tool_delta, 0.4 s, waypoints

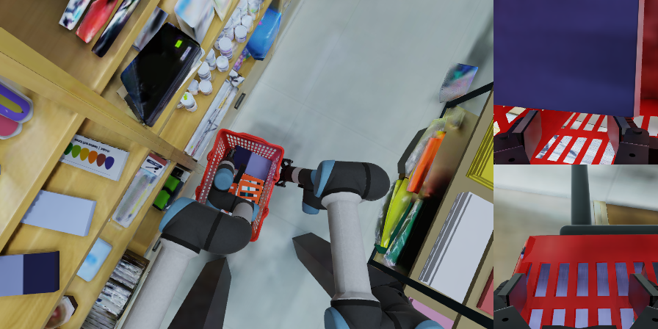R 145 1460 126, -61 77 19, -31 -1 -95, 73. L -83 1401 189, 2 90 44, -43 41 -81, 49. Camera 889, 0 99 11, 100 0 0

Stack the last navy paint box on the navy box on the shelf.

R500500500500500500499 L509490479506525482507
